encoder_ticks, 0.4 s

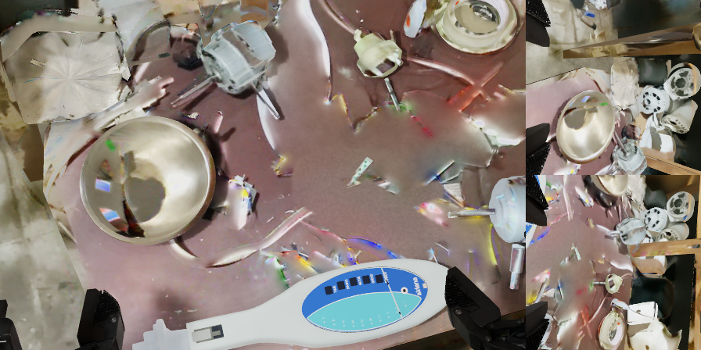R joints 57 -9 -4 -144 -6 26 4, 276 -232 180, 82 12 -56, 15 -99 1, 82. L joints 34 11 3 -140 8 46 -5, 367 215 171, 79 -14 -59, -18 -98 0, 82. Camera 162 46 941, 32 -10 -94, -30 -96 0
2693,1944,1997,414,1978,2339,2095,82,2433,2177,2077,459,2141,2573,1996,82

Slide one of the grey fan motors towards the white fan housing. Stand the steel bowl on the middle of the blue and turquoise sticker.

2580,1916,2048,408,1960,2470,2037,70,2350,2186,2085,492,2204,2657,2008,70
